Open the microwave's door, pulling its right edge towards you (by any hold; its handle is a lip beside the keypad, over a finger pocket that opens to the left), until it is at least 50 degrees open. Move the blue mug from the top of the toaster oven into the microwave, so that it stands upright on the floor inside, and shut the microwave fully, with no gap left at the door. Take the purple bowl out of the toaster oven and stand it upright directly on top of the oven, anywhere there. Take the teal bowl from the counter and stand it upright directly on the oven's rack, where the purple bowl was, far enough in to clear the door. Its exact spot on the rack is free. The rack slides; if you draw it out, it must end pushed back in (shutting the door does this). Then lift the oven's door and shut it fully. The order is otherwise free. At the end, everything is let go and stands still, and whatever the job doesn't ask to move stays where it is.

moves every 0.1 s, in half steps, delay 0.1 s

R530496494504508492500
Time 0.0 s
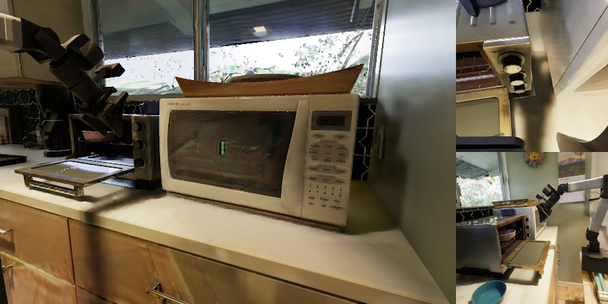C509 R417517408536569562587499451072

R559492488506516485500
R595494467507528478500
R611504449504538475500
R626518429502546474500
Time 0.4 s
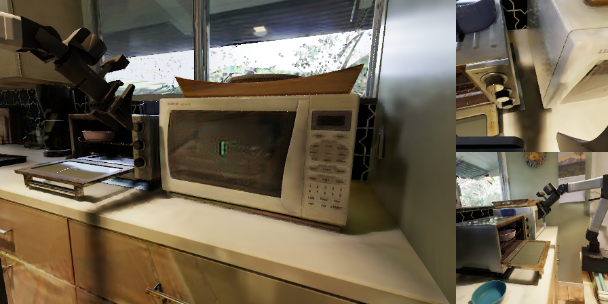C509 R428511408549559564582495443072

R633532418500550477500
R635536407501552478500
R634538403502552482500
R630542404505552484500
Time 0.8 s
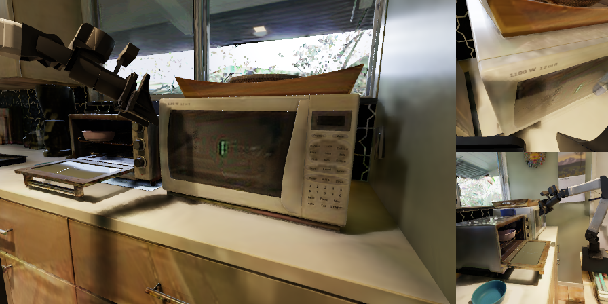C509 R452507397574541553561489422072

R629550407507550485500
R624564406509548489500
R622568405512546492500
R617576409515542495500
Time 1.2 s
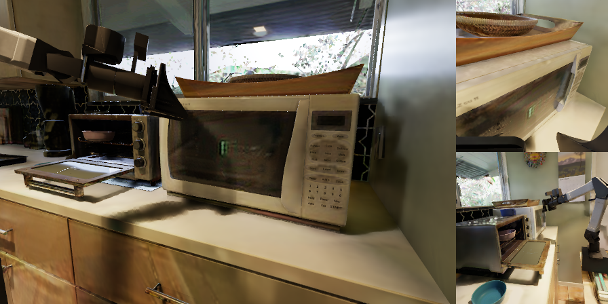C509 R476503383592518534536490407072

R612582415516536497500
R597604433508528510500
R584622450501520521500
R572600475498512520500
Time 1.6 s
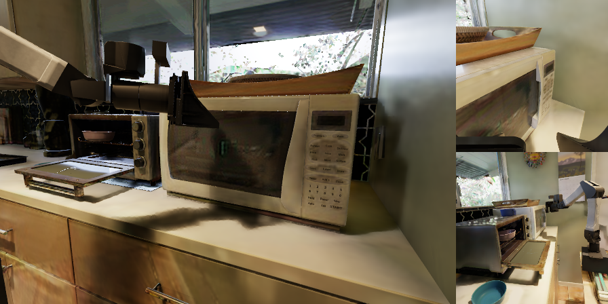C509 R495510370598510517517496402072

R564558489499508511500
R541524496501504504500
R522516497
R511522496
